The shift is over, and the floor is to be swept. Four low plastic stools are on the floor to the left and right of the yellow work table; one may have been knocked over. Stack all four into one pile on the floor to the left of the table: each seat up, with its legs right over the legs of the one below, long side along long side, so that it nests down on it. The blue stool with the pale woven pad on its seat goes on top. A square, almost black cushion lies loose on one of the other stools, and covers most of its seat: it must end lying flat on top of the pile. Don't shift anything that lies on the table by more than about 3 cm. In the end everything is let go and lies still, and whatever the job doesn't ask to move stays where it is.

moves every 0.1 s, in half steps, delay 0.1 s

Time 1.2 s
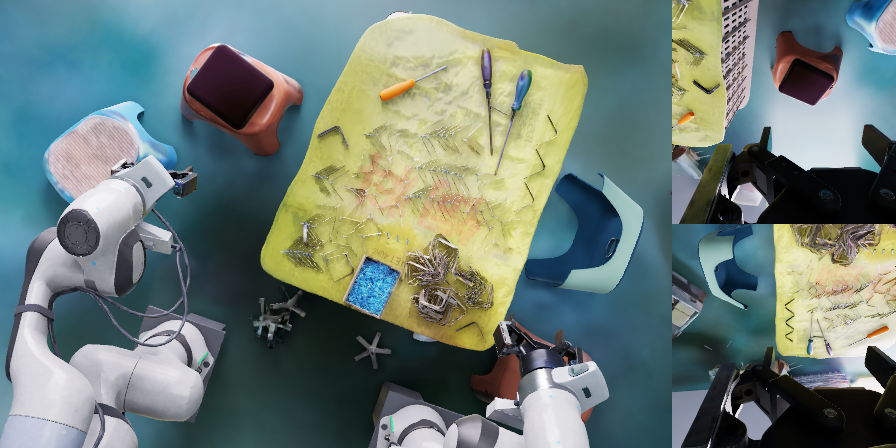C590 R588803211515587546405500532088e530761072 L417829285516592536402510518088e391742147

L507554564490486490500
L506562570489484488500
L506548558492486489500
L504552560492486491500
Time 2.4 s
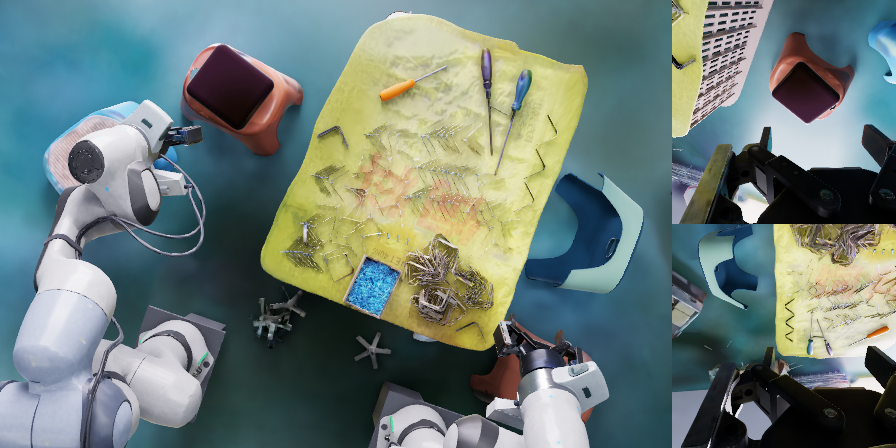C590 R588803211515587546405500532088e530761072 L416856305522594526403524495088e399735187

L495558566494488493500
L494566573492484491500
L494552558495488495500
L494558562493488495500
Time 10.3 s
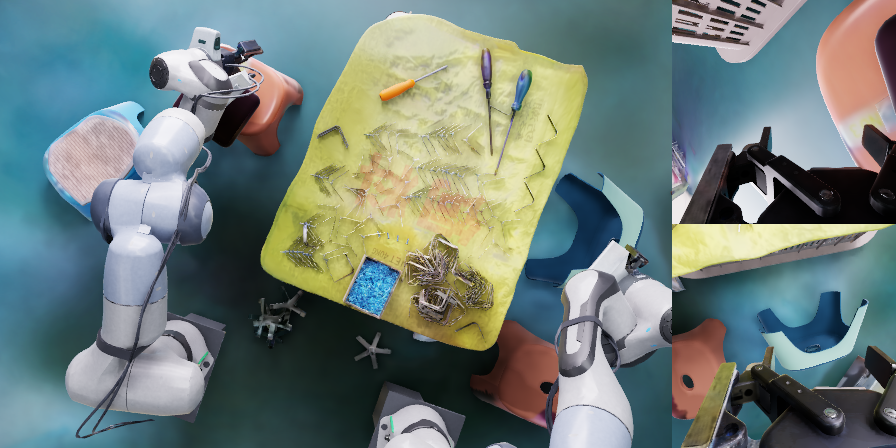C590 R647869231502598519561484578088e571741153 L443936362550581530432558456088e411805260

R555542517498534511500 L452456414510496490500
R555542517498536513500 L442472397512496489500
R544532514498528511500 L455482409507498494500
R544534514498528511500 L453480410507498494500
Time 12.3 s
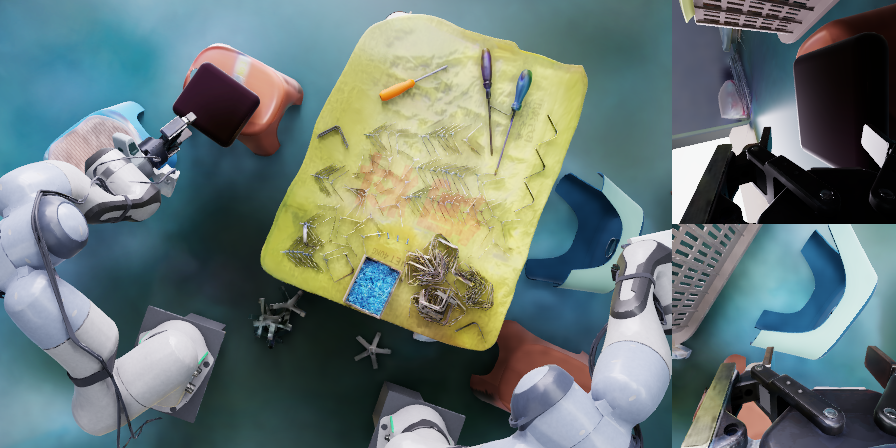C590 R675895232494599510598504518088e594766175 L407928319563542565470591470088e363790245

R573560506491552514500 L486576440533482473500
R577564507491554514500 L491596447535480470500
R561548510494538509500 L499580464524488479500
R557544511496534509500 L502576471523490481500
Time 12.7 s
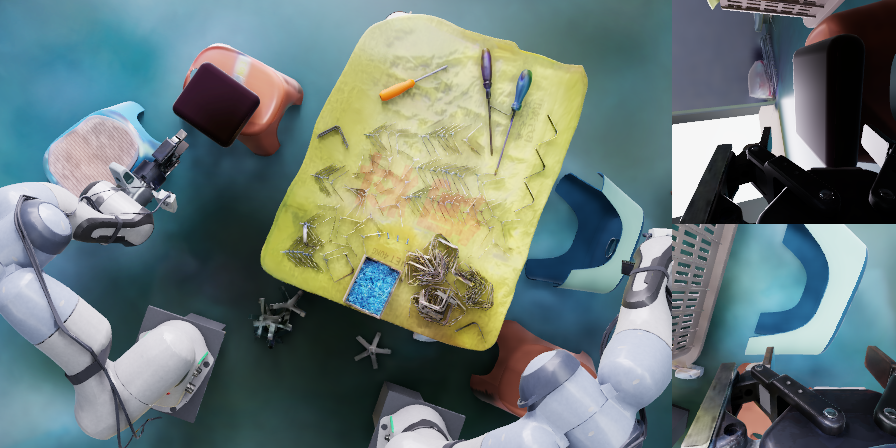C590 R684904231491599507599510493088e599776179 L402938312558521578486598484088e353805242

R549536510496534509500 L507562476521496483500
R547530509496534509500 L509550476521498483500
R538522508498526509500 L511538473516502487500
R535520509497522507500 L515524474511504492500
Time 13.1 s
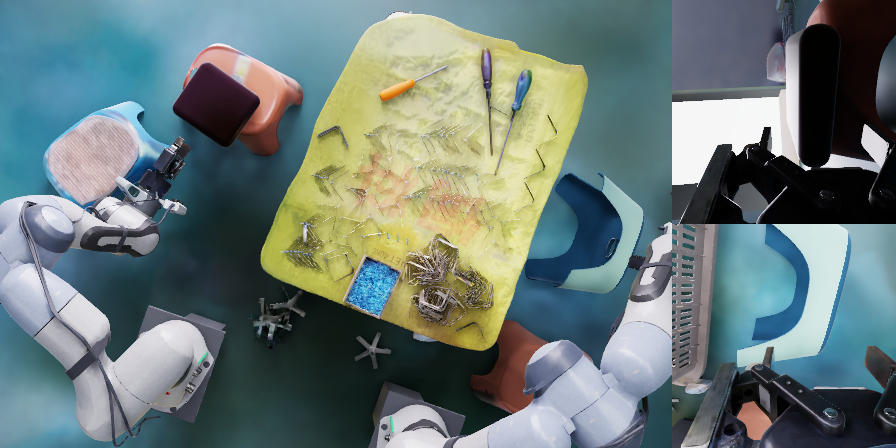C590 R689909231489599506597512480088e603784180 L400946311554510583495600492088e349821239

R532520508497522507500 L520510476505508497500
R528518509499520506500 L524500477502510500500
R526516509499518506500 L526494478500512500500
R524514507499516506500 L526492476500512500500
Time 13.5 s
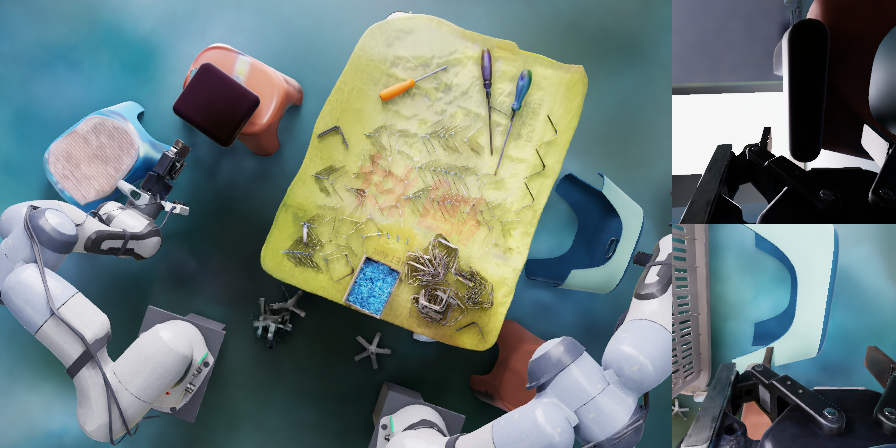C590 R692912231487599506595514472088e606790180 L399949311552505585497600495088e348828238

R524512505499516504500 L528492476500512500500
R524512505499516504500 L522494479500508500500
R522512506499516504500 L517496482
R516508507499512504500 L511496485
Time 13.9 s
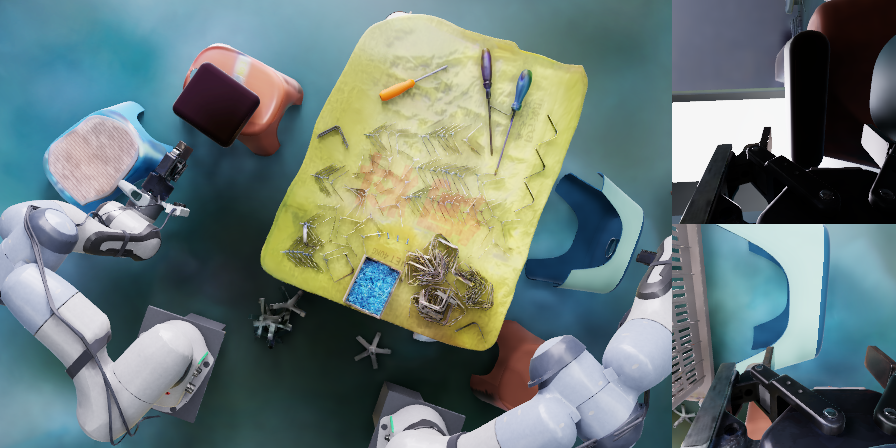C590 R695914231486599506592515465088e608794180 L402948310556505583497600496088e348828238

R512504508501508504500 L506498491
R507500507501506504500 L501496496
R505498505 L498496498
R505496505 L496496499
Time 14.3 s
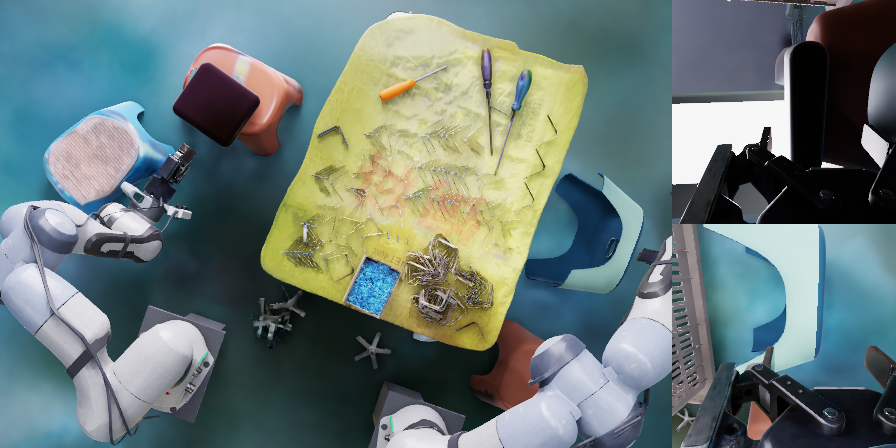C590 R696915231486599505592515463088e609796180 L403948308556505582497600496088e348828238

R505496505 L494496501
R505498503 L496496501
R505500503
hold
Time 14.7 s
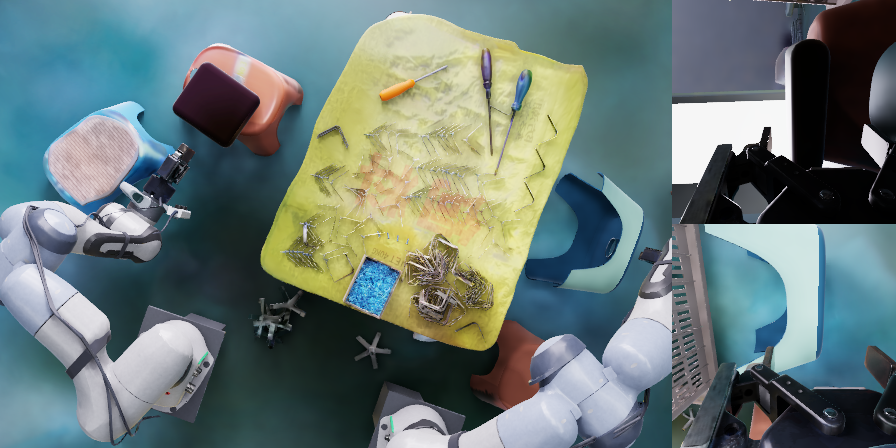C590 R697914232484599506591517462088e609797180 L402948308556505583497600496088e348827238

hold
hold
hold
hold
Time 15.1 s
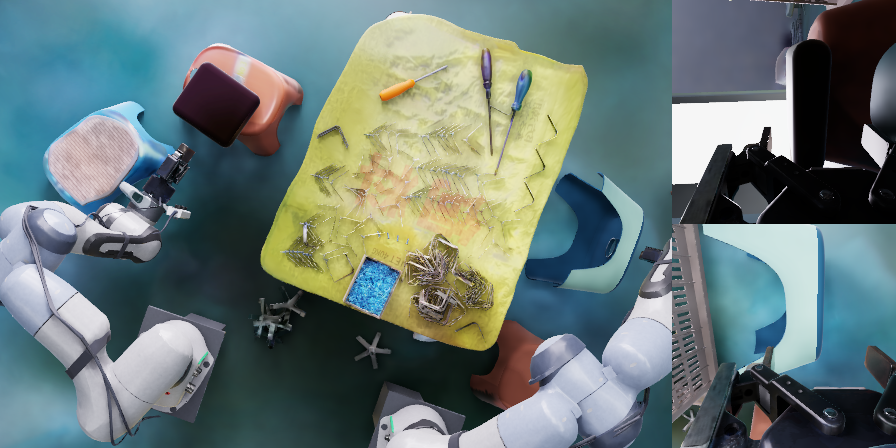C590 R697915232484599506591517461088e610799180 L402948308556505582497600496088e348827238

L500504500
L500504500
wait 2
R500528500507500496500 L507504513
R500558502517500492500 L514504528504498497500
R502576502520498490500 L517506535
R498594500522496489500 L524508548505496495500
R496600501524496489500 L525516554507494494500
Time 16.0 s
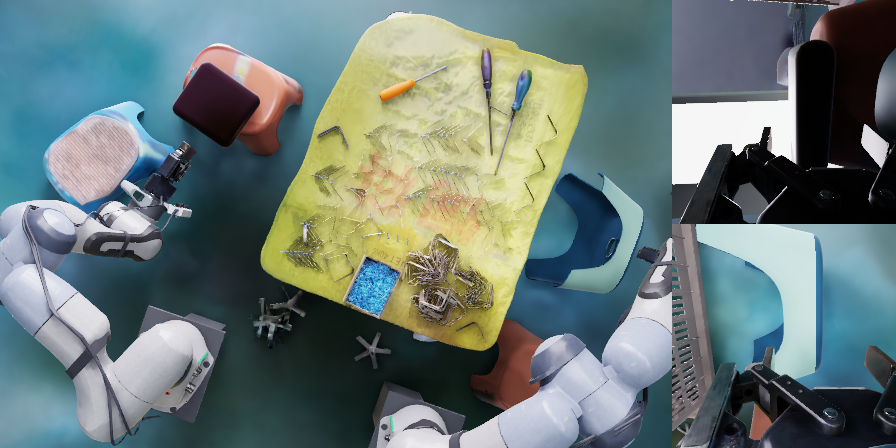C590 R697923233487598514591517461088e611801179 L404946310557503582498600497088e349827238

R497582505522496489500 L523522552505494495500
R496578509516496491500 L525526554503494495500e540540526
R495574513513498491500 L526526558502494498500e545534530
R494572522509496494500 L529522561
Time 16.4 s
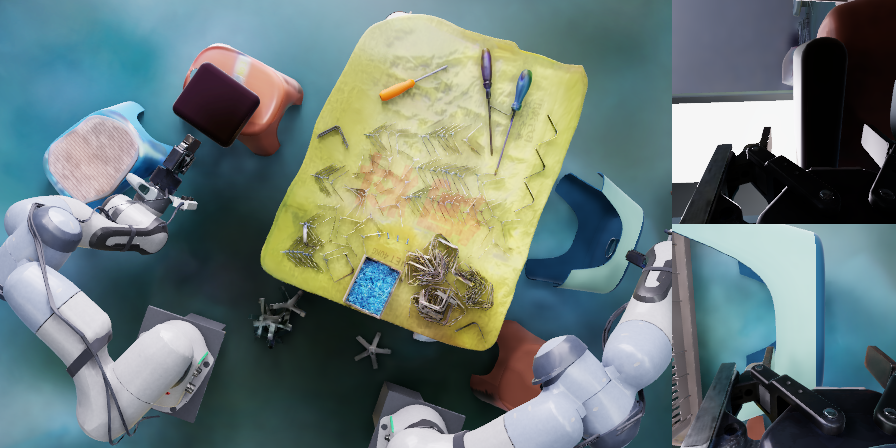C590 R697936233490597522591518462088e613807178 L408947316556501583498600500088e351829240

R497574525507496494500 L531516563
R502570528507496494500 L526516556499496496500
R508566527507496493500 L518520549499494494500
R510560527507498493500 L510520539497494495500
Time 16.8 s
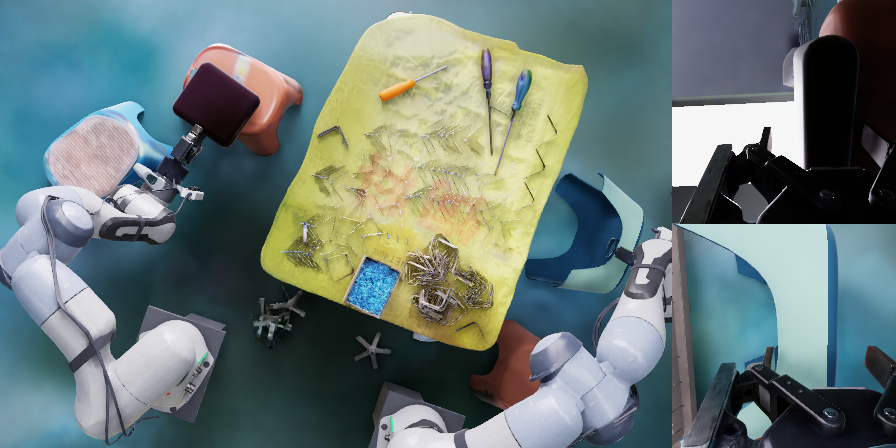C590 R695945235490597523591518463088e613813179 L412946322557501582497600501088e355830243

R509556525505498493500 L504522532497494495500e532522518
R511546524505498495500 L501522526497494495500e532520518
R511540522505500495500 L503520524497494495500
R510528518505500495500 L502516520499496494460
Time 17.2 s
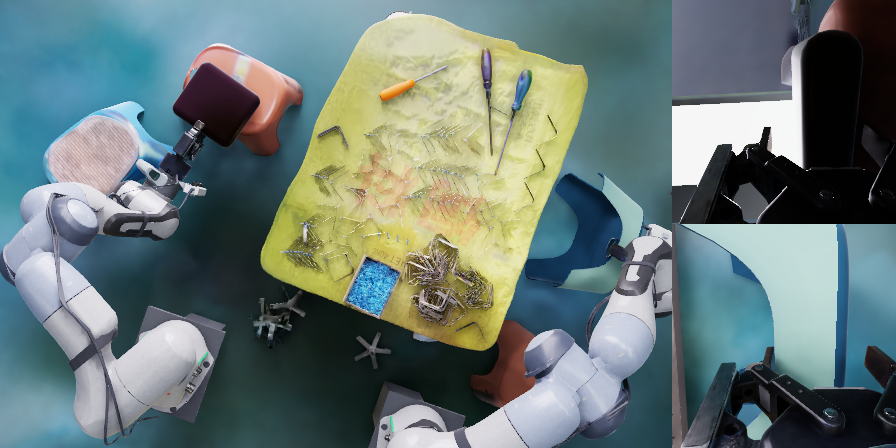C590 R694953237491597523592517464088e613822179 L413947324556502583497600500088e357830245

R509520514 L500512518498496492460
R509512513 L495510517500496492460
R509508513 L495510515500494492460
R508504511504502497460 L498510513501496494460e525514513
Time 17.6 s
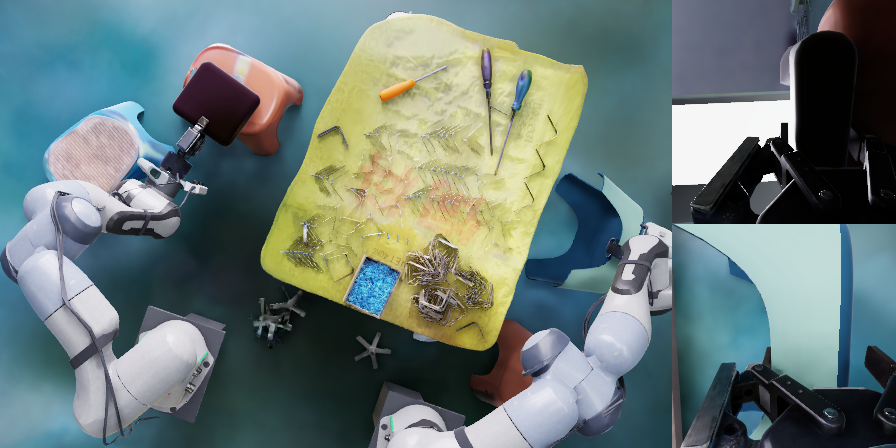C590 R695955238491597523592517465088e613826178 L413948325556502583498600499052e358831246

R506504509504502497460 L504508509501498496460e523512512
R506504507504502497460 L505504505502500498461
R504504507504500497460 L503500504500500500462
R505504505502500498460 L498500500498500500462
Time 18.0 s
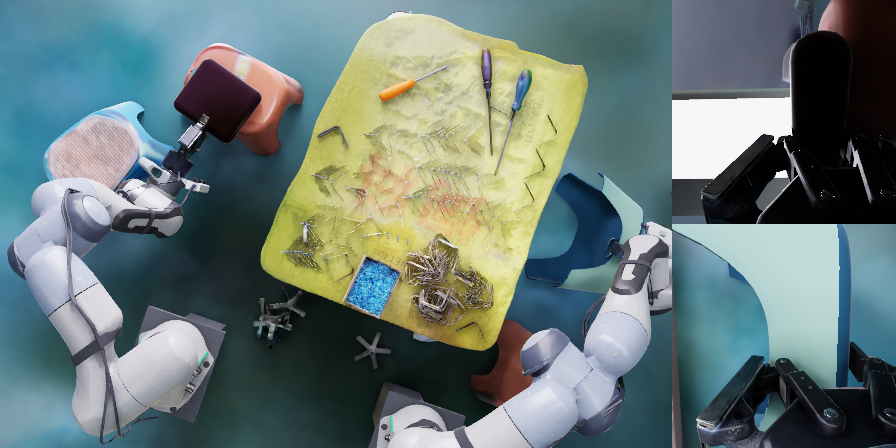C590 R695955238492597524592517464046e613826178 L414949327555500584500600500038e361832247

R501504506502500498460 L498500498498498500462
R501504504500500498460
R501504504500498498460
R500504502
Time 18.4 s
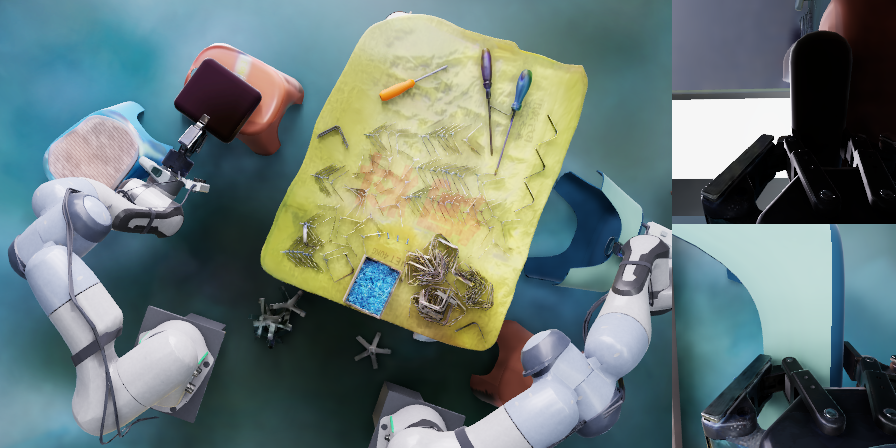C590 R696955239492596525592517464046e613826178 L413949327555500584500600500038e361832247

R500504500
R500504498
R499504496
R499474496
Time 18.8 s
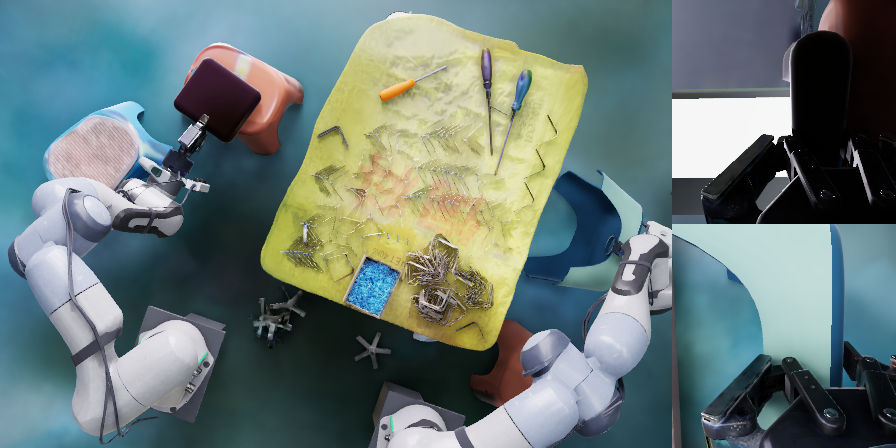C590 R696955239492596526592517464046e613827178 L413949327555500584500600500038e361832247

R499444496
R499436496
R497402495 L494454493
R492376491 L488408490498496500490
R485388489 L468400472500490502490
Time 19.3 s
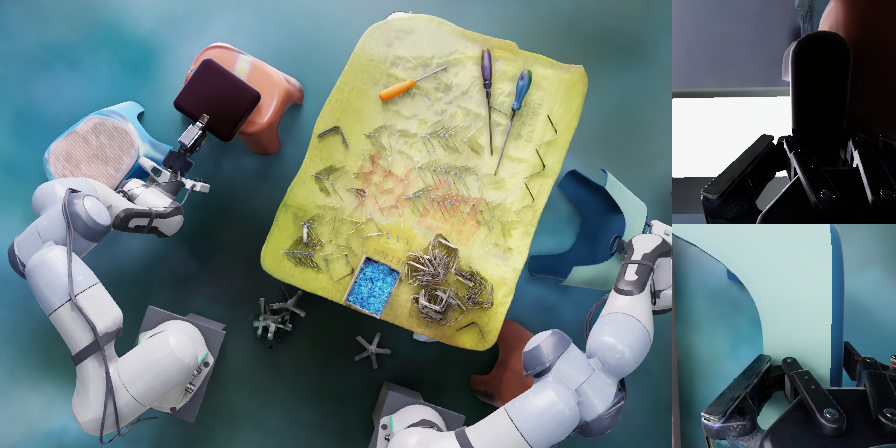C590 R698950241494596527592516464046e613823178 L413947327554500584501600499038e360830247

R481412486 L446400456500486502490e456394483
R474442481495498505490 L432416438501482504490e452408473
R473462479495496505490 L426438427503478504490
R476472480495496505490 L423454424505478503490
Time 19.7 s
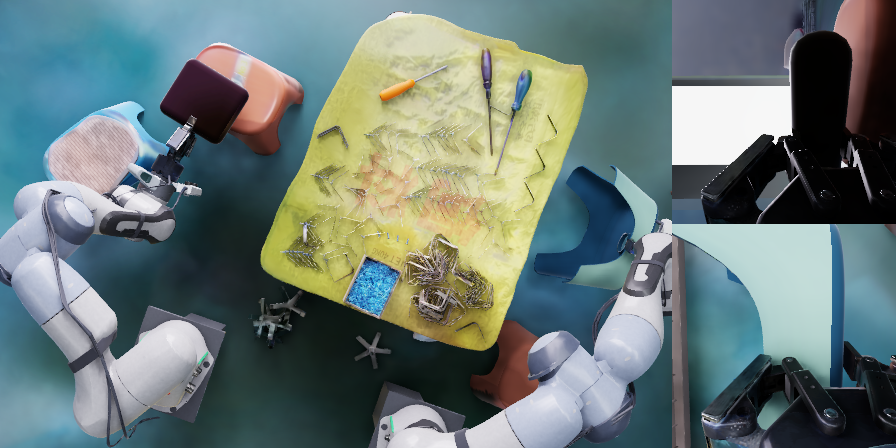C590 R698943241494596527592516463046e613815179 L404938321547502588501600497038e355821245

R480470484496496503490 L424464426505476503490
R485468485 L444468446507482503490
R487472484 L445468450507482503490
R488482482 L443468450507482503490
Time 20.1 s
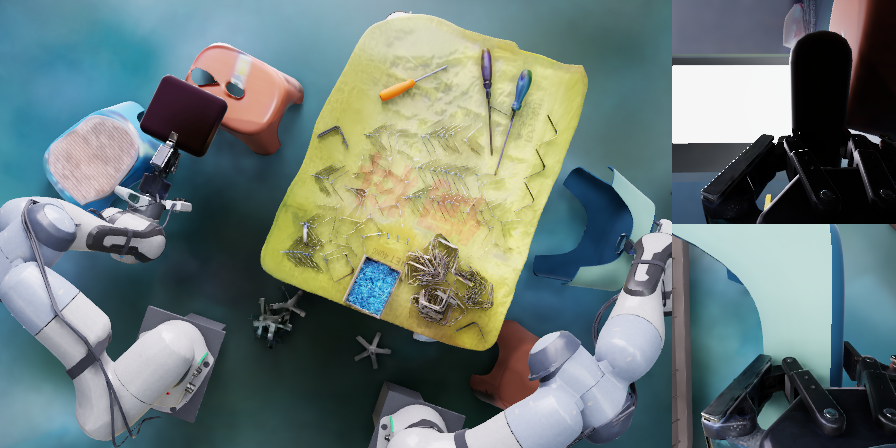C590 R697940241494596526592516465046e613813179 L394938313538502593501600497038e349818240

R488496482 L433468444505478503490
R489506486 L448470454505482503490
R493512493 L445468450505482503490
R498510500 L441466449505482505490
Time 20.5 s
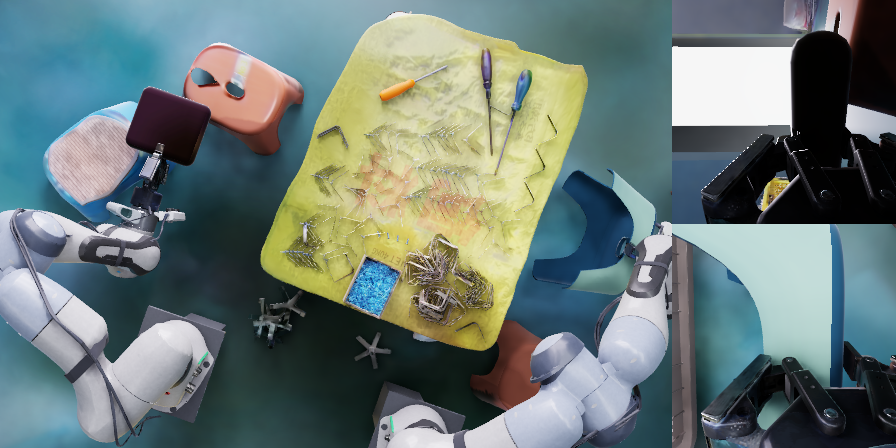C590 R695938239493597525592516465046e612808179 L385938305529502596502600497038e345818236

R503506505 L431468443505478505490
R506502507 L446468454505482505490
R507502507 L443466452505482503490
R507502505 L441466451505480503490
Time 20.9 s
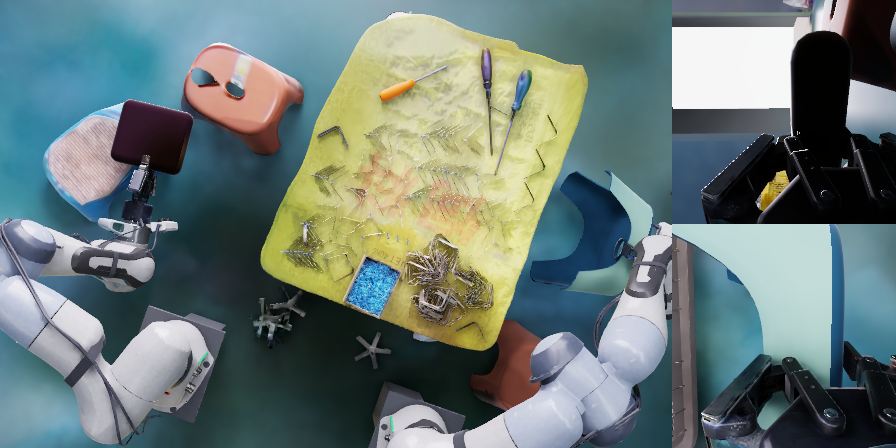C590 R695939238492597525592516465046e612808179 L376938298519502598501600498038e341819231

R507502505 L432466445505478503490
R507502505 L448468454505484505490
R505502505 L445468452505482505490
R505504505 L441468451505480505490
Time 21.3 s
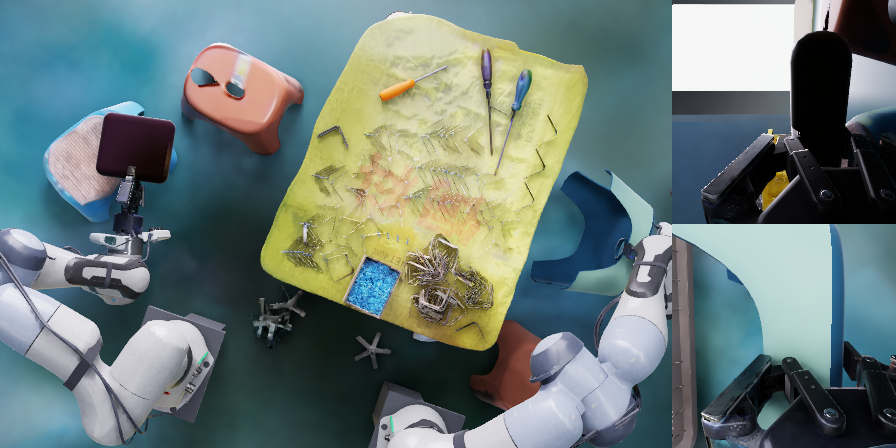C590 R695938238493597525592516465046e612808179 L365937290509502600502600498038e337819225

R503506504 L433468444505478503490
R502506502 L448470456505482503490
R502506502 L445470452505482503490
R502504502 L443470450505480503490
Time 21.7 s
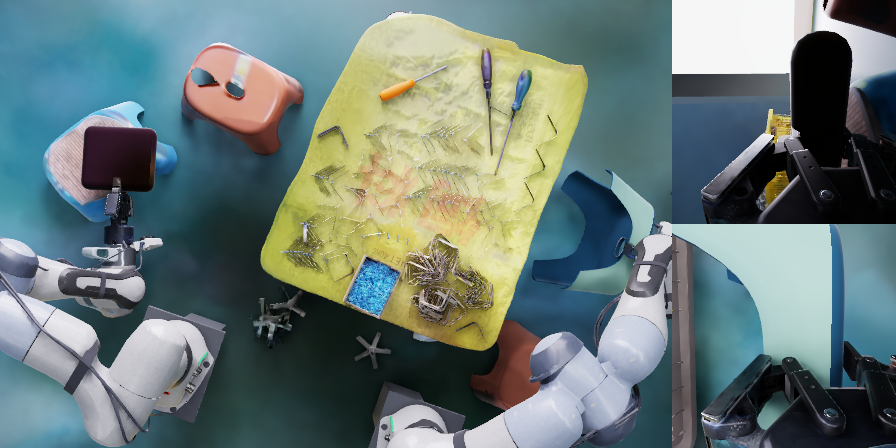C590 R695938239493597525592516465046e612809179 L357937284500502600502600498038e334819221

L433470444503478504490
L450472453503482504490
L446482456505482503490
L441492459505480503490
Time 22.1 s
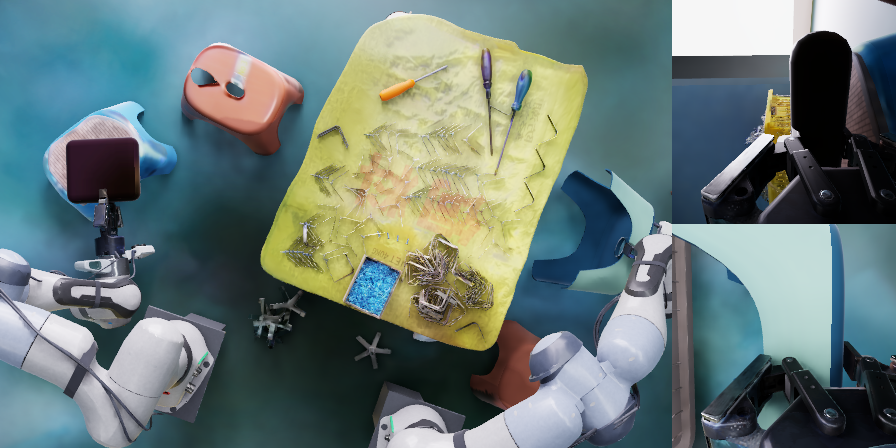C590 R696939239493597525592516465046e612810179 L347937276491502600501600498038e331819216

L439500461505480503490
L457518478504486501490
L476530495506492501490
L491536508506496501490
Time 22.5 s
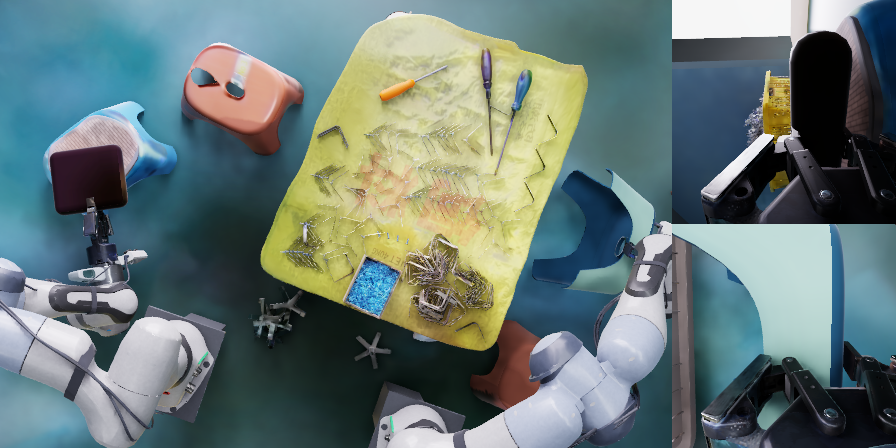C590 R696939239493597525592516465046e612810179 L338939271481503598500600497038e329820212

L499536515508500498490
L501530516508500498490
L501518514508500498490
L500514512506500499490
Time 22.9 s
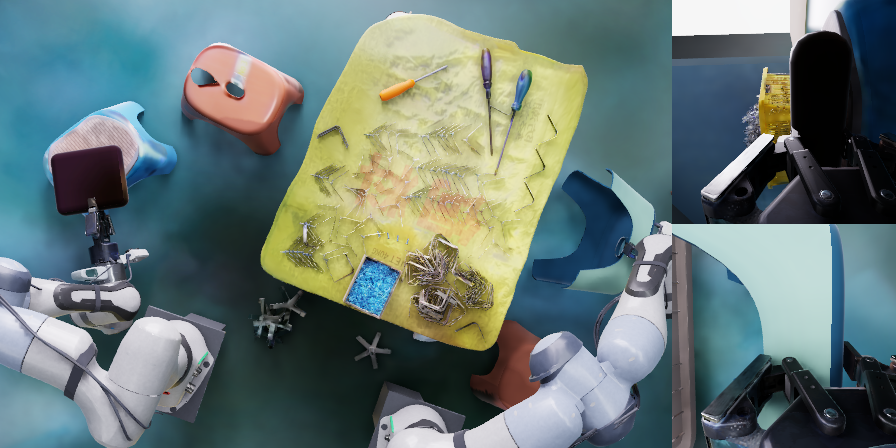C590 R696939239493597525592516465046e612810179 L338945271481503598500600497038e329825211

L500510510506500499490
L502510510
L502512510
L504514509
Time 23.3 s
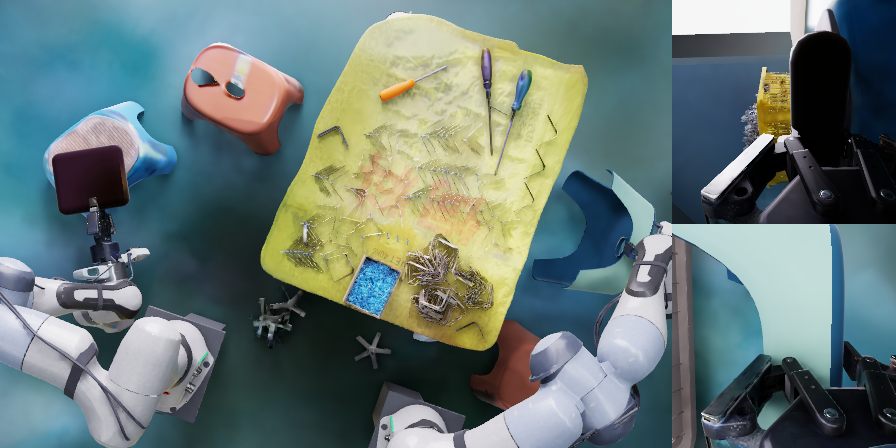C590 R696939239493597525592516465046e612810179 L338947272480503598500600497038e330828211

L504510509
L504504509
L504502509
L506500507
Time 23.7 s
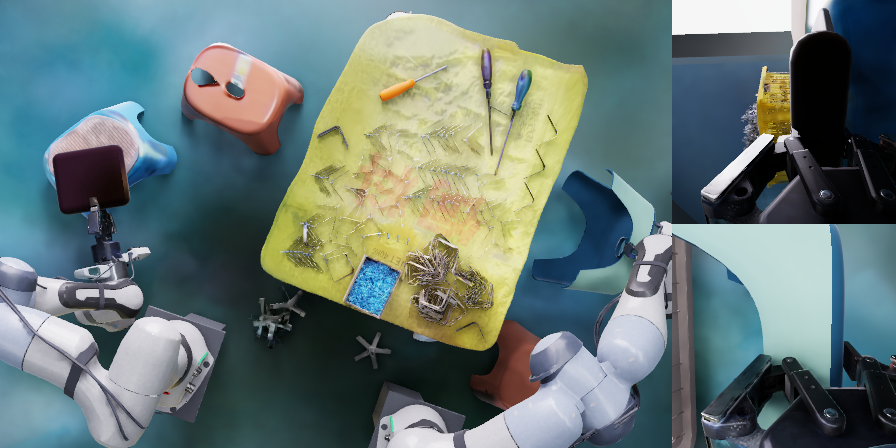C590 R696939239493597525592516465046e612810179 L338949272480502598500600498038e330830211

L506500507
L505500505
L505500503
L504500501
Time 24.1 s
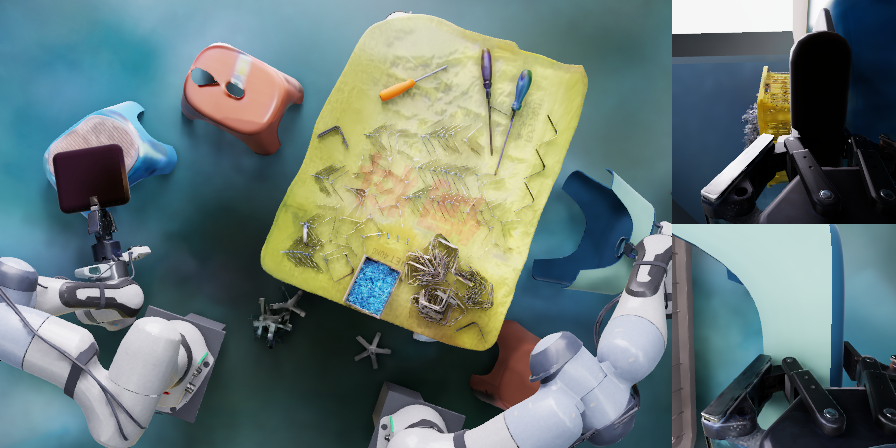C590 R696939239493597525592516465046e612810179 L338949273480501598500600499038e330831211

L502500502
hold
hold
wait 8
L504506499
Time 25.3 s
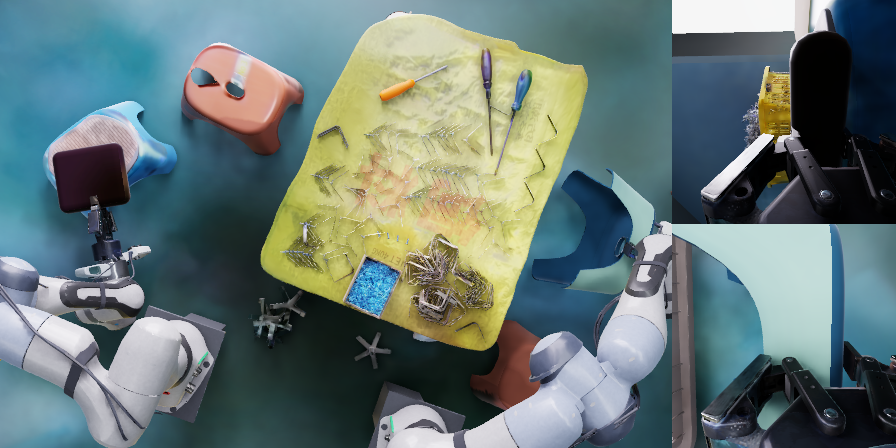C590 R696939239493596525592516465046e612810179 L338949273480500598500600500038e330831211

L504512499
L502512500500502500540
L502512500500502500540
L502510498498500500540
L501512496498500500540
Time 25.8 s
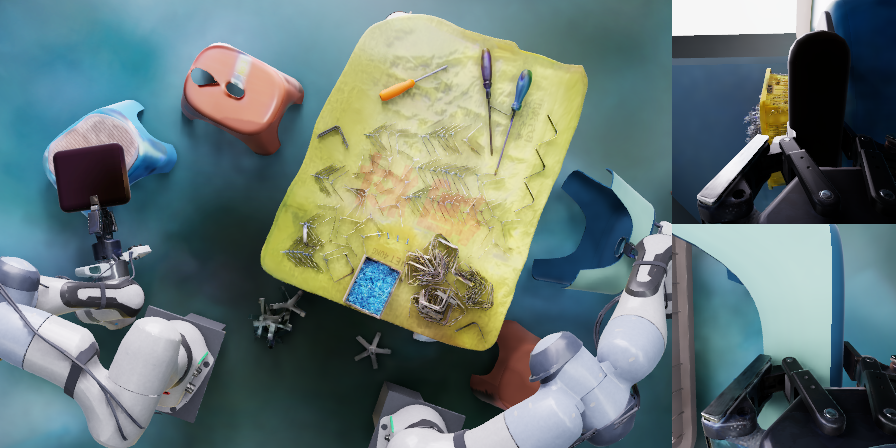C590 R696939239493596525592516465046e612810179 L338949273481499598500600501051e331832211

L499506496498500500531
L497502496498498500518
L497500496498498500506
L497500496
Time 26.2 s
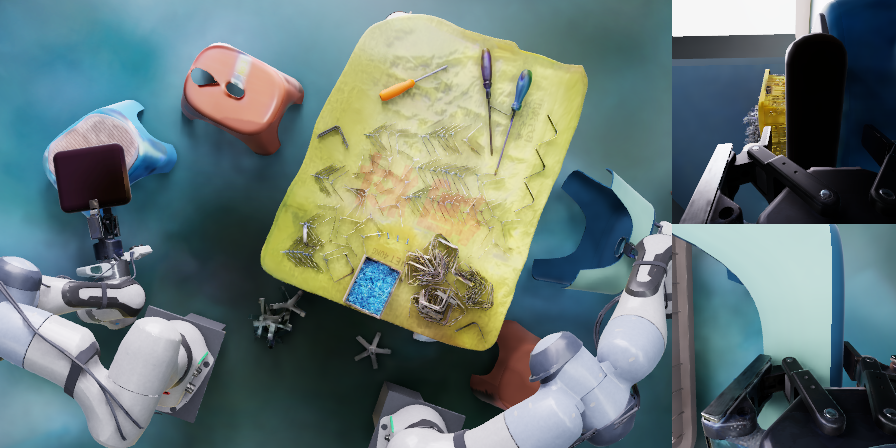C590 R696939239493596525592516465046e612809179 L339950273481500598500600501088e331833211

L497498496
L497498496
L497498496
L497498496
L497498496
L498498498
R492470502 L497502496
R489440504502498500490 L499504494
R485414507504496497490 L499508494
R485424505504496497490 L499508494
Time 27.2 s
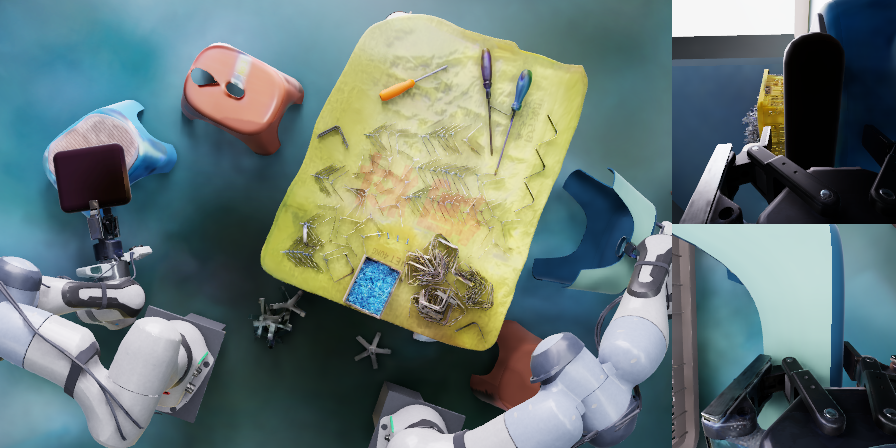C590 R696935240493596526592517464046e612806179 L338951273482500598500600500088e331833211

R480420504504492497490 L501508484
R476420503504492497490 L503506473
R476416503503490495490 L505506464
R480434502501492496490 L506502468
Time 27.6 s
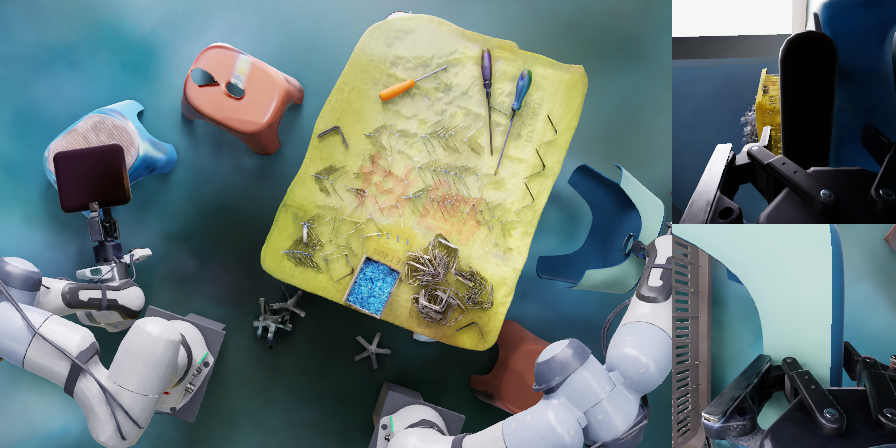C590 R694923241493596528592517466046e610795178 L338952271481502598500600498088e331834211

R480428504503492495490 L508496468
R480424504503492495490 L509492465
R481416506503492495490 L512490461506502501500
R486432503503492495490 L514488469506502501500
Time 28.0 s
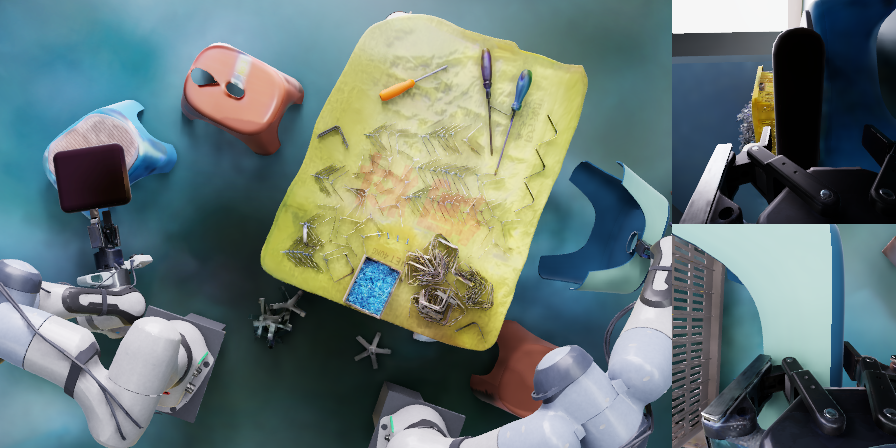C590 R691910242493595530593517469046e607784177 L338953265480503598501600497088e330834209

R484426503504492497490 L514482471506502501500
R486422503503492495490 L515474472509502502500
R487414505503492495490 L515468472509502502500
R491430504503492495490 L514470477507502503500
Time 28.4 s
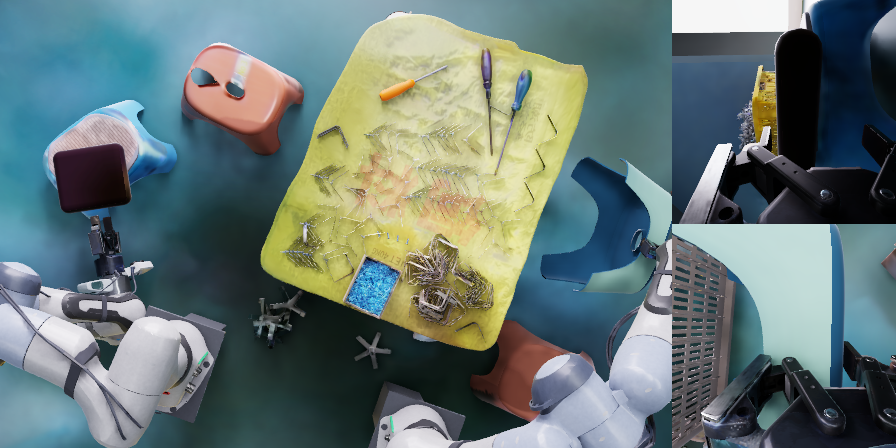C590 R689900244493594532594517471046e604777175 L339953262480503598501600497088e330834208

R487410505503492495490 L511446485505502503500e485466478
R485390505505490493490 L509418492505502503500e482438481
R485382505505490493490 L505412503
R484382503503490493490 L501414514
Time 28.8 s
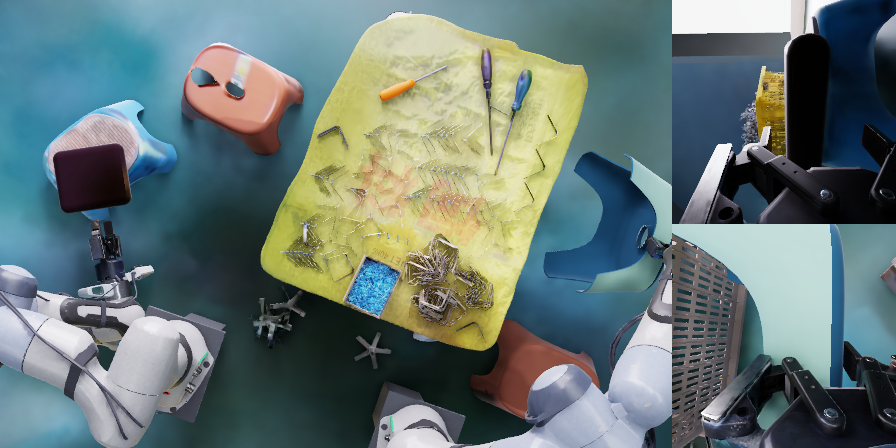C590 R686886246493593536595517474046e599769172 L340949259480502598501600498088e329832207

R486390501503490493490 L500424522
R493424497498492492490 L506444521
R497430496498494492490 L508462527
R498430498498494492490 L507478533
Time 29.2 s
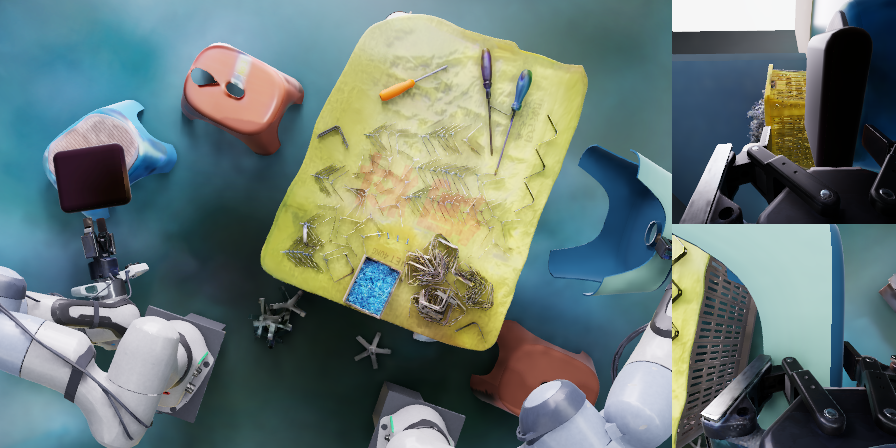C590 R683869247493592539596517478046e593760168 L338940262480501598501600500088e328824207

R496420503500494492490 L503486542
R500432502501496494490 L501490536
R500424502501496494490 L495492538
R500420502501496494490 L492496540
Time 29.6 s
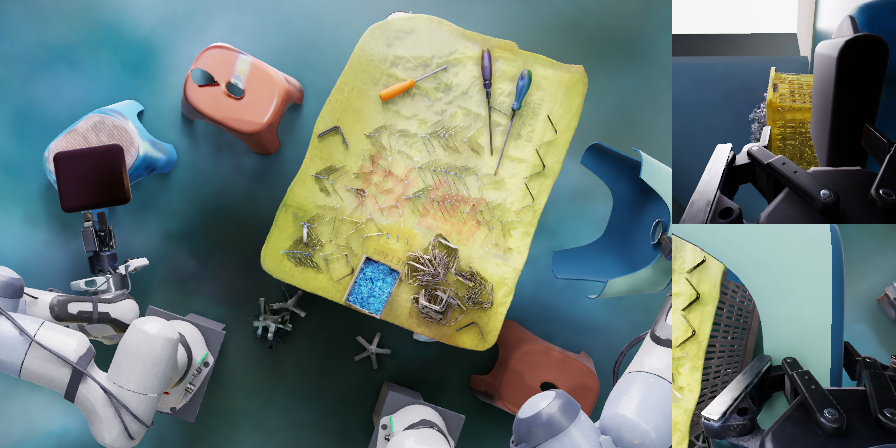C590 R681859248493591540597516480046e590756165 L339938266481500598501600500088e328822208

R499410504501496494490 L489498547
R503428504499496494490 L490498541
R501422506501498494490 L491498545
R501420506501498494490 L489498547
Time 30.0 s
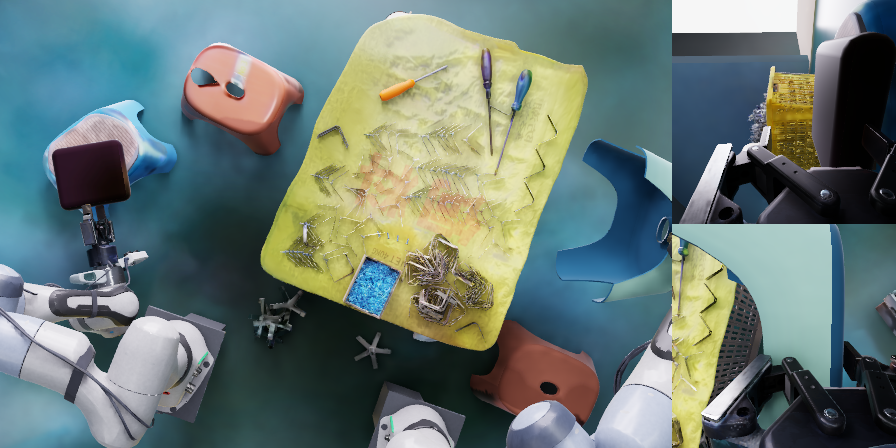C590 R679847249492590542598516484046e586751162 L339938271481500598501600500088e328821209

R502410508500498492490 L488500553
R504428507501498494490 L489500545
R500422508503498493490 L489500547
R498418511503496493490 L487500548
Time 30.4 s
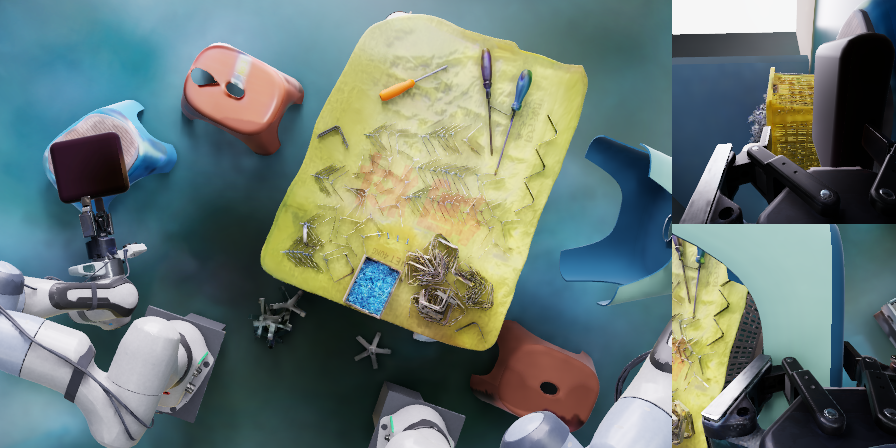C590 R676837250493590544598515487046e583748159 L338938275481500598500600500088e329821210

R494410511504496491490 L486498552
R500426510502496491490 L488498543
R490424512506494491490 L489498545
R482424512510490490490 L487498548
